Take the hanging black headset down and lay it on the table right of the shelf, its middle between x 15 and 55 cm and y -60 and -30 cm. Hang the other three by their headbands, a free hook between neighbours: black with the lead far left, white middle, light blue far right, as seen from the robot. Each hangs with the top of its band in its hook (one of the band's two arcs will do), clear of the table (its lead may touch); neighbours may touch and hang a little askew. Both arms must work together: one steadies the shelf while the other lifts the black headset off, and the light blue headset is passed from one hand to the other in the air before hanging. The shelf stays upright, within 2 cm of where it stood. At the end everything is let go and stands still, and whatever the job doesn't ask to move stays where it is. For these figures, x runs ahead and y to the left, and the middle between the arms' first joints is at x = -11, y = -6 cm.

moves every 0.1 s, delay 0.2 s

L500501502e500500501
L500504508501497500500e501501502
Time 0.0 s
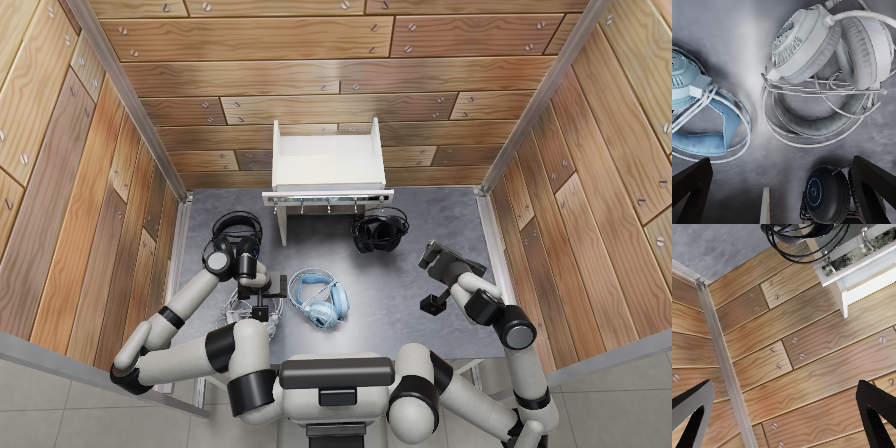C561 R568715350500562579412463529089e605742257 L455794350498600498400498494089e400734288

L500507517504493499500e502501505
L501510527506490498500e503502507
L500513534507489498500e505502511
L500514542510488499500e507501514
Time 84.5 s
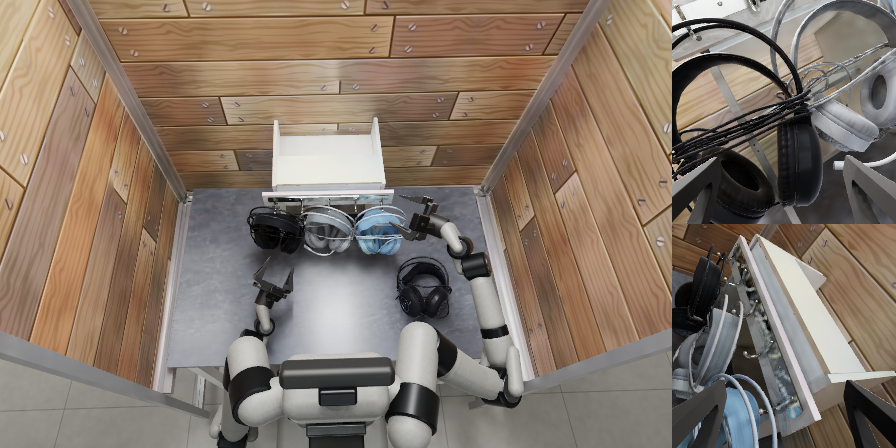C561 R546741394418520553531438572074e602758283 L465801380537475589587544476078e445785259

hold
hold
hold
hold
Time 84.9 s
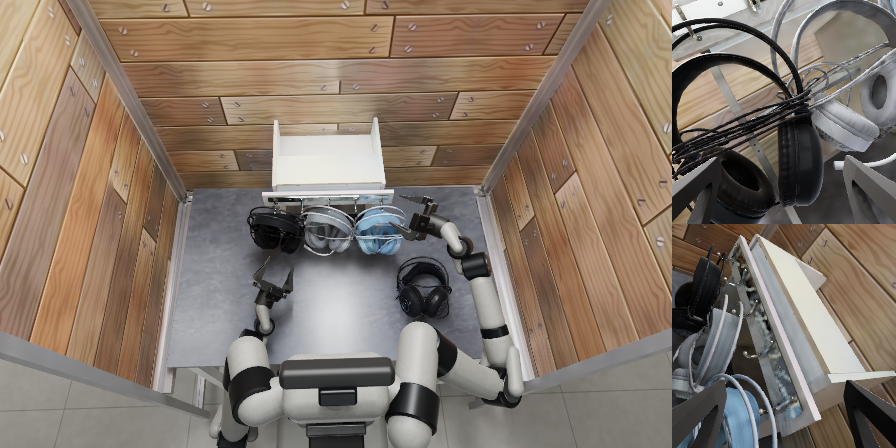C561 R546741394418520553531438572074e602758283 L465801380537475589587544476078e444785259

hold
hold
hold
hold
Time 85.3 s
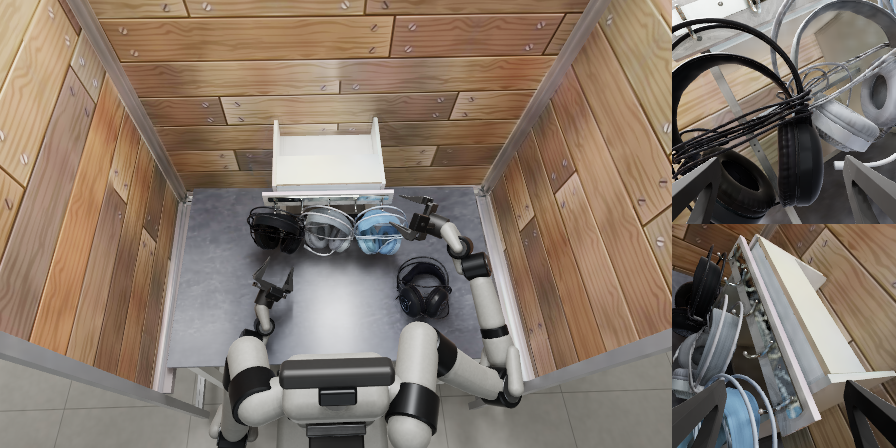C561 R546741394418520553531438572074e602758283 L465801380537475589587544476078e444785259

hold
hold
hold
hold
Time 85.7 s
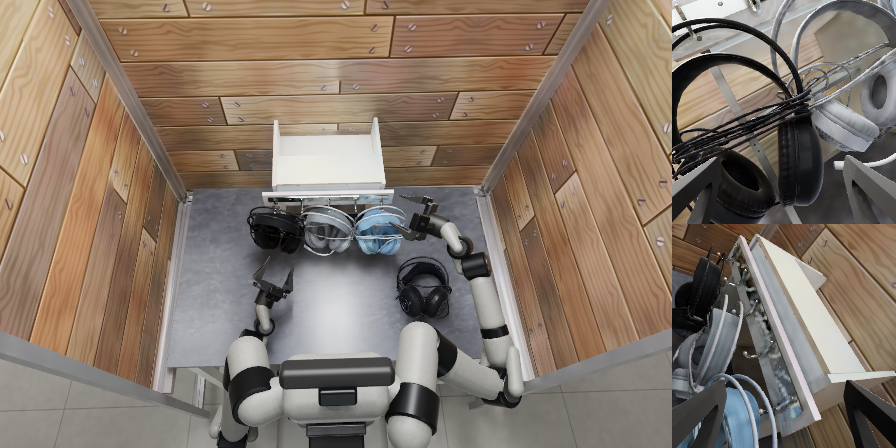C561 R546741394418520553531438572074e602758283 L465801380537475589587544476078e444785259

done
